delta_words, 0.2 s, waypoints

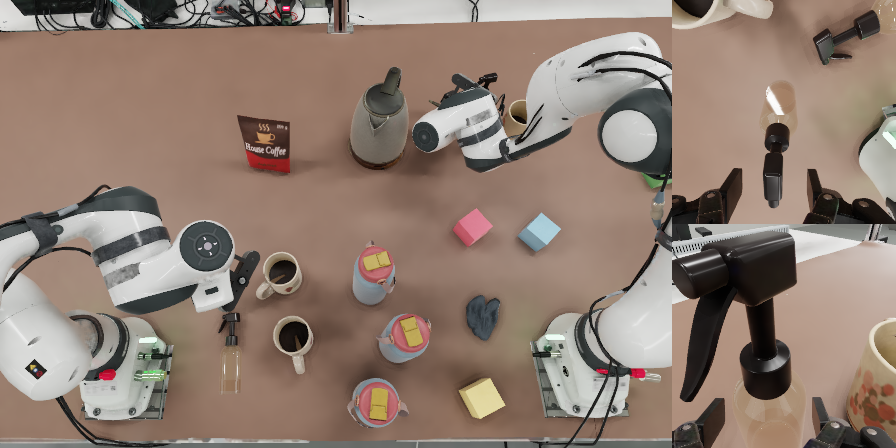R 372 984 734, 55 54 64, 76 0 -65, 73. L -315 854 235, -37 91 17, -41 0 -91, 54. Camera 1036, -2 93 36, 100 2 0

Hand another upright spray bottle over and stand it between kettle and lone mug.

R right 1 up 5 near 2 tipaway 0 close 1 L left 5 down 13 away 3 tipaway 0 open 1
